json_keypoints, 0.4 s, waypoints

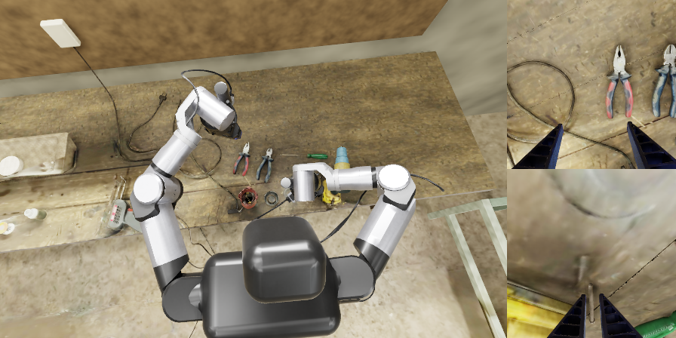R 359 -254 18, 19 -31 -93, 86 51 0, 15. L 517 94 213, 23 -8 -97, -34 -94 0, 62. Camera 75 24 1083, 33 -2 -95, -9 -100 -1
{"right": {"points": [336.5, -216.2, 129.7, 344.0, -262.5, 17.8, 374.2, -244.5, 18.0]}, "left": {"points": [489.6, 103.9, 329.2, 503.0, 55.6, 212.8, 530.8, 132.3, 212.7]}}

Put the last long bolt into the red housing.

{"right": {"points": [336.6, -217.1, 122.3, 347.2, -260.9, 10.3, 369.9, -247.5, 10.3]}, "left": {"points": [489.7, 103.9, 329.2, 502.9, 55.0, 212.8, 531.0, 132.9, 212.8]}}
